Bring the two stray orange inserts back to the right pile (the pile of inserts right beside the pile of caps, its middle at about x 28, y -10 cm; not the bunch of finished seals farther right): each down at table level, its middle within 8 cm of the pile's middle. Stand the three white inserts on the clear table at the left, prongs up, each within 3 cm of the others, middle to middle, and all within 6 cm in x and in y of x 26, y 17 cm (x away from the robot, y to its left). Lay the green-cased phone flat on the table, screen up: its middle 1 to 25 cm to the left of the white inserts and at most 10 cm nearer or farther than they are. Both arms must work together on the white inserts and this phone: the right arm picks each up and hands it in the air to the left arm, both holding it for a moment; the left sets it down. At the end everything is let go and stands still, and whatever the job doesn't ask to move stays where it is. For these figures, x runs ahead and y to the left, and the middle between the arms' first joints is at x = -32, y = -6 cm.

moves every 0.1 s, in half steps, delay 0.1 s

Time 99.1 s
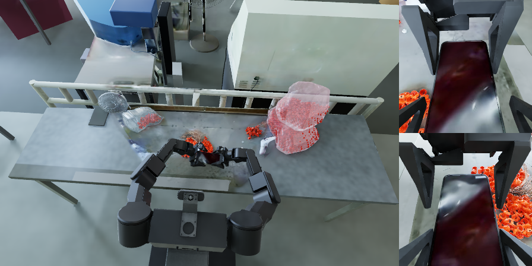C556 R521812410417555513515499599079e593776340 L512813410583554487485500401099e422773366

L504502502
R496502498 L504500500
R496502498 L504500500
R496502498 L504500500
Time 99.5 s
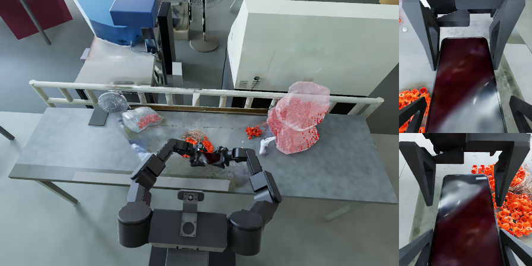C556 R522812410418555513515499599079e594775341 L512813411583555488485500401099e422773366

R497504497 L504500500
R499502497
R499504497
hold
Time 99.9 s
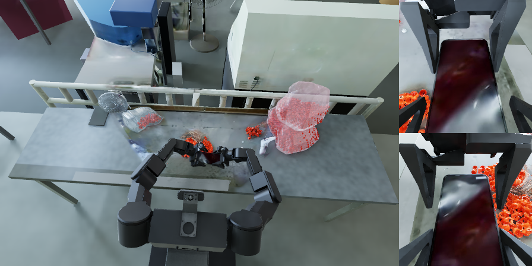C556 R521812410417555512514499599079e594775341 L513813410583555487485500401099e423773367

hold
hold
L500500500500500500468
L500500500500500500468
L500500500500500500481
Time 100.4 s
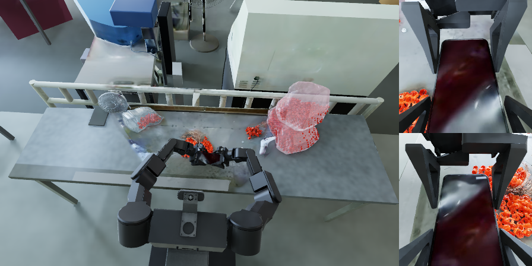C556 R521812410417555512514499599079e594775341 L513813411583555487485500401083e423773367

L500500500500500500490
L500500500500500500490
L500500500500500500490
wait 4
R500500500500500500515
R500500500500500500515
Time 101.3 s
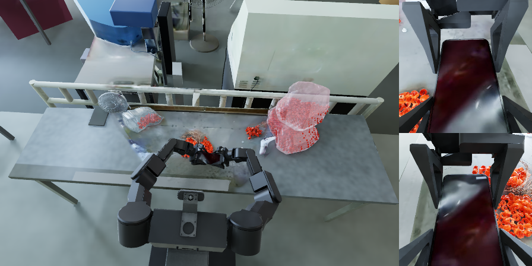C556 R521812410417555512514499599080e594775341 L513813411583555488485500401079e423773367

R500500500500500500513
L503496499
L503496499
L503496499
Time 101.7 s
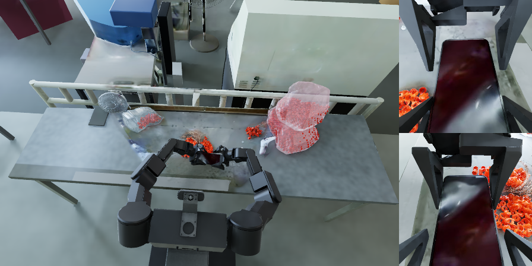C556 R521812410417555512514499599093e594775340 L512814411582556488485499401079e422773366

hold
R520500498 L479498504
R539500495 L456498507
R567502501 L429502513
R582500507 L407502523
R585498515499506497500 L405498524
